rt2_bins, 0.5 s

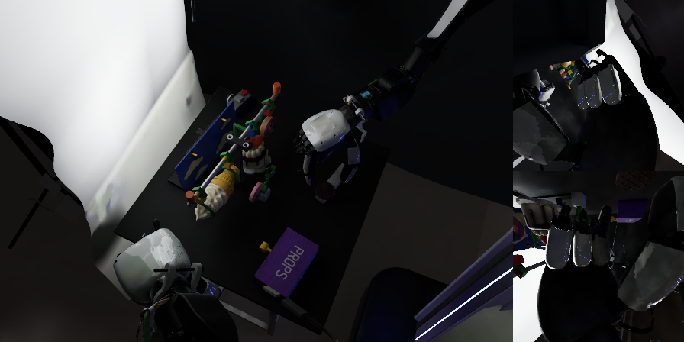R 316 -61 53, -36 69 -63, -89 -46 -1, 57, tips 34 113 73, 37 31 79, 22 74 7, 37 72 -7, 50 71 -23. L 454 296 203, -14 -49 -86, 94 -34 4, 58, tips 22 -113 80, 22 -29 82, 19 -76 9, 34 -74 0, 49 -77 -18. Camera 273 443 832, 21 -50 -84, -92 -40 0

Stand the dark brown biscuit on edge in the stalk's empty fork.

0 128 128 128 128 128 128 83 128 128 128 128 128 128 128 128 128 128 128 128 128 128 128 128 140 127 118 136 131 85 128 128 128 128 128 128 128 128 128 128 128 128 128 128 128
